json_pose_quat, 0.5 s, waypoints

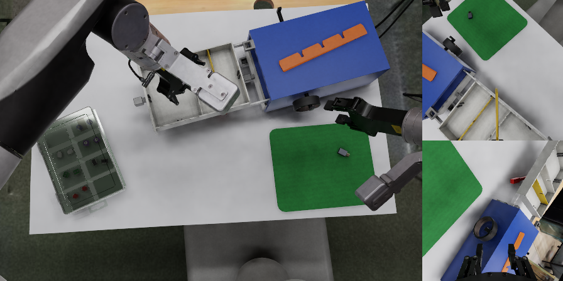R 357 -101 153, 37 53 -76, 44 63 64, 39. L 424 171 169, -6 -34 -94, -78 60 -17, 2. Camera 204 146 816, 17 -1 -98, -6 -100 0
{"right": {"position": [0.357, -0.101, 0.153], "rotation": [0.104, 0.281, 0.896, 0.327], "gripper": 0.039}, "left": {"position": [0.424, 0.171, 0.169], "rotation": [0.099, 0.422, -0.890, 0.142], "gripper": 0.002}}

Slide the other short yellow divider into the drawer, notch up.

{"right": {"gripper": 0.040}, "left": {"position": [0.452, 0.209, 0.146], "rotation": [0.012, 0.165, -0.986, 0.029], "gripper": 0.000}}
